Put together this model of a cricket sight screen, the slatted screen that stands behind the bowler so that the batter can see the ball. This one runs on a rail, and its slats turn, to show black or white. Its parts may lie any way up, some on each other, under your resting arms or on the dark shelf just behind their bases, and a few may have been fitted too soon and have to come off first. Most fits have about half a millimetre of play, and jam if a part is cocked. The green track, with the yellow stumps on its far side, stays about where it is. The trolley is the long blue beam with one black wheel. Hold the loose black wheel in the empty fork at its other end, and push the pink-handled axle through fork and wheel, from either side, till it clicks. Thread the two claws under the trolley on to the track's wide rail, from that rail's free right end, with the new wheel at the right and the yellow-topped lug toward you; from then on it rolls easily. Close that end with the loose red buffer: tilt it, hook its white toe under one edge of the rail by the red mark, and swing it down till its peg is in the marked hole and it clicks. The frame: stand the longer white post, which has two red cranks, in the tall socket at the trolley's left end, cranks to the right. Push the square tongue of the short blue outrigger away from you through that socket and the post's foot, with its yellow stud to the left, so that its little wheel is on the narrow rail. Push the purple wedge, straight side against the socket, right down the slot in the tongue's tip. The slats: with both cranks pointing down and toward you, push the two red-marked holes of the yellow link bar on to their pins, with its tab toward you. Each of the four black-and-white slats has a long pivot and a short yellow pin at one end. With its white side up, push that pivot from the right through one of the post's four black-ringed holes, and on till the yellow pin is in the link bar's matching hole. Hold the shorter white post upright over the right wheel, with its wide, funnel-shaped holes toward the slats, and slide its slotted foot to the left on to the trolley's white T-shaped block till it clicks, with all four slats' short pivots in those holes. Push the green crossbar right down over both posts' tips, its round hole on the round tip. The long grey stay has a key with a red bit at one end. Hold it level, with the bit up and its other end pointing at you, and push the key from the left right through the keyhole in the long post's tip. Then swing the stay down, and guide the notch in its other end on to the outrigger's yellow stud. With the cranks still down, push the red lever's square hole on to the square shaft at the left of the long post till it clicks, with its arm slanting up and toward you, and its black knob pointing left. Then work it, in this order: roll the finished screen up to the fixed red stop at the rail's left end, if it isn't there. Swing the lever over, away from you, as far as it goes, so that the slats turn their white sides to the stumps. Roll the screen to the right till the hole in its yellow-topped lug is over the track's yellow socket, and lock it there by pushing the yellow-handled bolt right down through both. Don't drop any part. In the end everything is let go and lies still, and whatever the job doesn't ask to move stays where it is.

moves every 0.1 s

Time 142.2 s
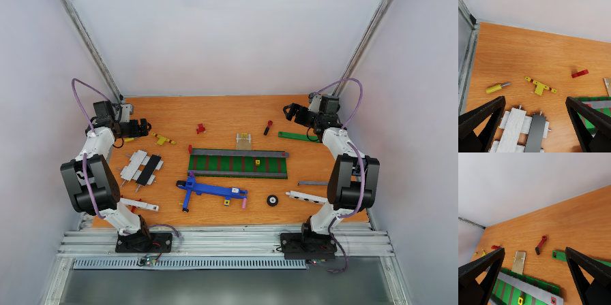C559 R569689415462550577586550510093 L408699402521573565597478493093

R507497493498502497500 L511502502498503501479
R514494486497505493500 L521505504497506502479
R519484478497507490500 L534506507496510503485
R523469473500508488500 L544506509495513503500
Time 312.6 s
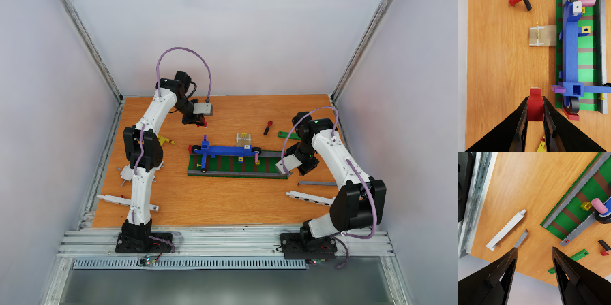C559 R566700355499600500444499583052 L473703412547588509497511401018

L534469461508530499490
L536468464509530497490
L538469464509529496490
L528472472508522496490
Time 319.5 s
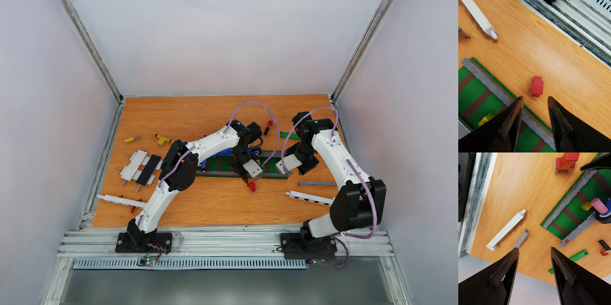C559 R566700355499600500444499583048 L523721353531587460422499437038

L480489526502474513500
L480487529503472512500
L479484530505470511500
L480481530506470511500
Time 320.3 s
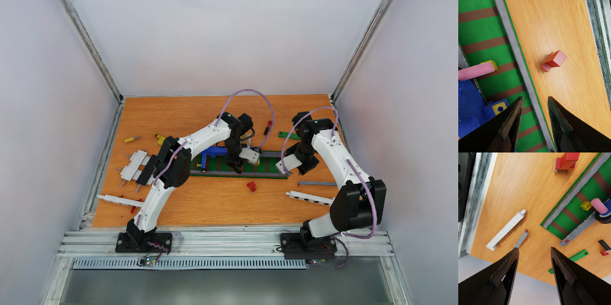C559 R566700355499600500444499583048 L513720364527593474467483407038

R491503504501502500500 L478480529507469508500
R481507509502504500500 L478480529507469507500
R469513511502504501500 L479480528507470507500
R460518512502504501500 L479482527507472506500
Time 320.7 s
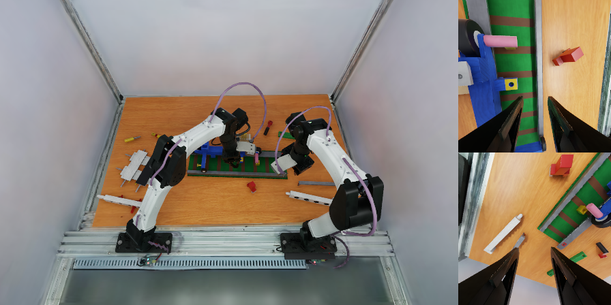C559 R560702355499600500445499584048 L509717370525595481495482402038

R464518511502504501500 L482483523507476505500
R462518508502504501500 L482483522508478504500
R461518506502504501500 L483482521508478504500
R458519504502503501500 L483481521508479503500
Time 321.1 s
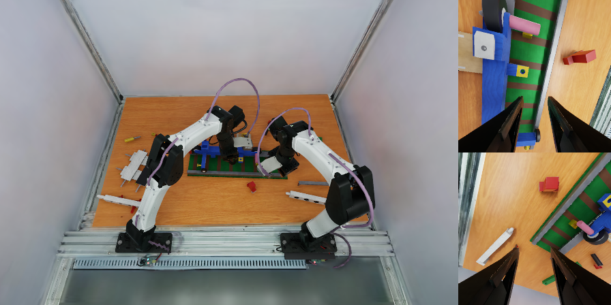C559 R550707356499600500446500584048 L505716373523596486512483402038

R457521501502502501500 L482480523508478503500
R457521498502502501500 L481481524508477503500
R460519497 L481481523508478503500
R460519494501502501500 L479481524509475503500
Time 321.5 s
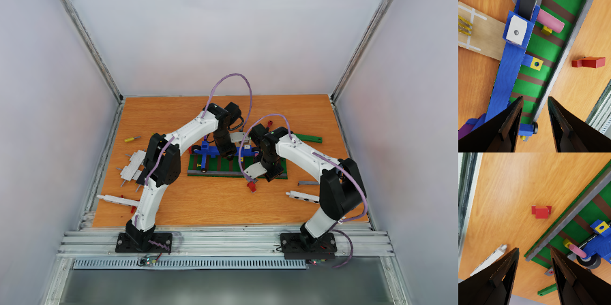C559 R537713353499600499444501583048 L501715377522597491534484407038

R461519492501502500500 L477479524509473503500
R467518491501501500500 L475478526509470503500
R473515492501500500500 L474476528510469503500
R484509497 L473477528510468503500
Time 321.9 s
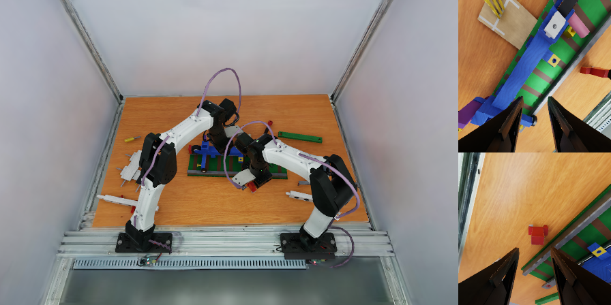C559 R528718349500600497443502582048 L496712381519598498556487418038

R490505502 L473477527510468503500
R494503503 L473477526510468502500
R495503503 L473477525511468502500
R496503503 L472477525511467502500
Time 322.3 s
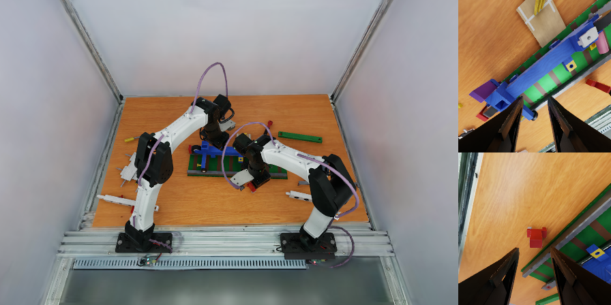C559 R527718349500600498444502583048 L490710386515599505577491436038

R496503502 L471476525511467501500
R497503502 L471475526512467501500
R498502501 L470476525512467501500
L471476524512469501500
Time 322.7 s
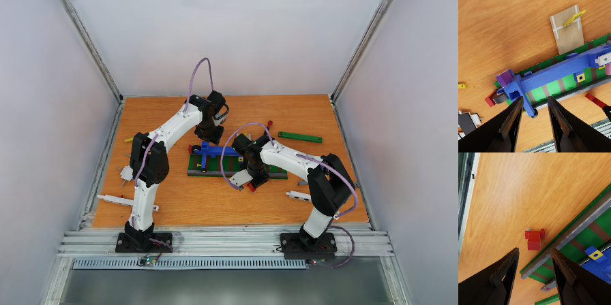C559 R526719349499600499444501583048 L485707390512599512591494460038

L474477521512472500500
L476478519511476500500
L478479517511480500500
L480479517511483501500
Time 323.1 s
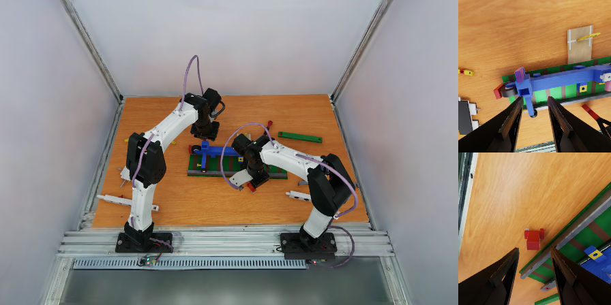C559 R526719350499600499444500583048 L480705392509598516598494479038

L481480516511484501500
L482481515510486501500
L483480515510487501500
L482480514511488501500
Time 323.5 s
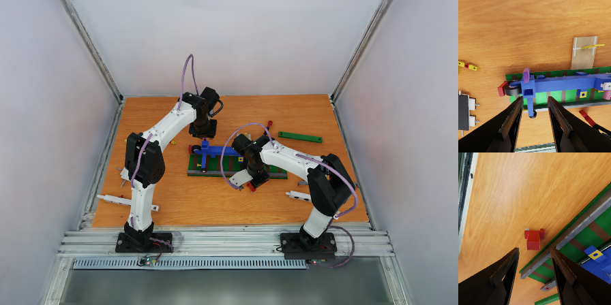C559 R526719350499600499444500583048 L479704393508598518599495488038

L484480513510491501500
L486480512510493501500
L488481512510495501500
L489483511510496502500
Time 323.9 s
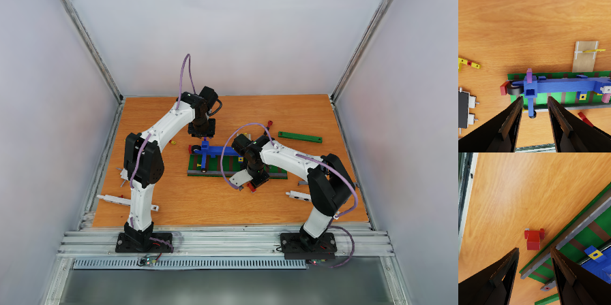C559 R526719350499600499444500583048 L477704394507598519600494493038

L489483511510496502500
L489483511510497502500
L491484510508497501500
L493489508506498501500
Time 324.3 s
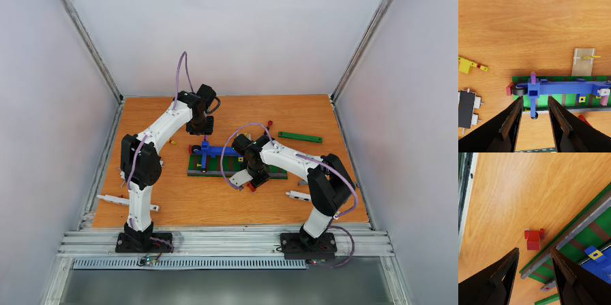C559 R526719350499600499444500583048 L475700396506596526600496495038

L496497505503499501500
L500503502
L501504500
L501504499
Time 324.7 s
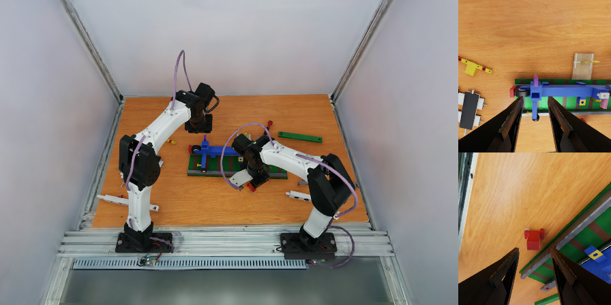C559 R526719350499600499444500583048 L474699397505596529600496496038

L502504498
L502504498
L502503498
L502503499
L502503498
L501503499
L501503499
R500505501501501500500 L501503499
R500510502502502500500 L501503499
R499514502 L501503499
R497515504502502500500 L500503499
R496514506503502501500 L500503499
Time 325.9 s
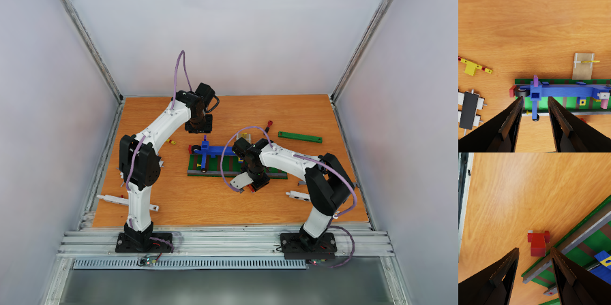C559 R527723348502600498445503583048 L474699397505596528600496496038

R496513507503502502500 L500502499
R497512507503502502500
R496510507503501502500
R495509508503501502500
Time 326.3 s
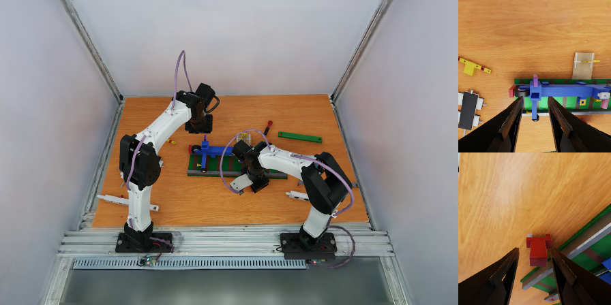C559 R527727348502600498445502583048 L474699397505596528600496496038

R497508506502501502500
R497508505
R498508504
R498506505
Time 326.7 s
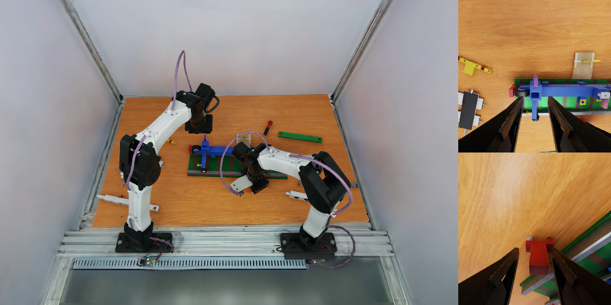C559 R527729348502600499445502583048 L474699397505596528600496496038

R498503505
R497501506
R497500506
R498500506
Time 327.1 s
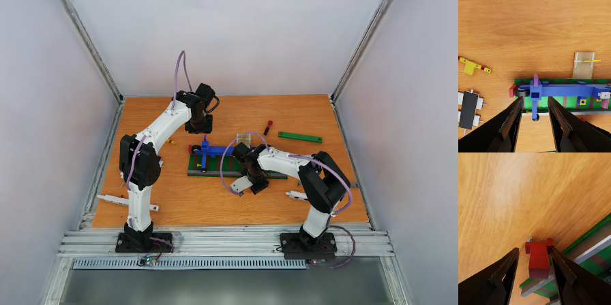C559 R527730348502600499445502583048 L474699397505596527600496496038

R498500505
R498500505
R499500503
hold
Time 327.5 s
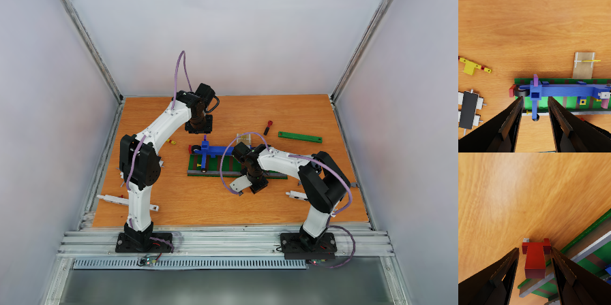C559 R526730349500600500445500583048 L474699397505596527600496496038

hold
hold
R501500500499501499463
R501500500499501499463
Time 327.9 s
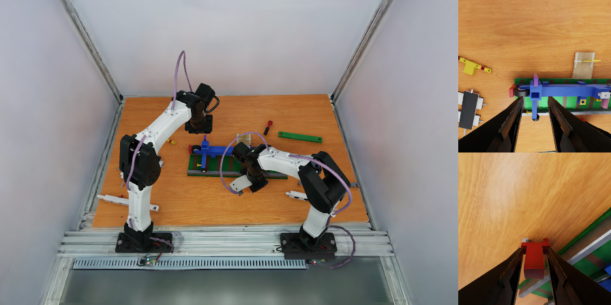C559 R526730349500600500445500583035 L474699397505596527600496496038

R501500500499501499476
R500499500499500499490
R500499500499500499489
R500499500499500499489
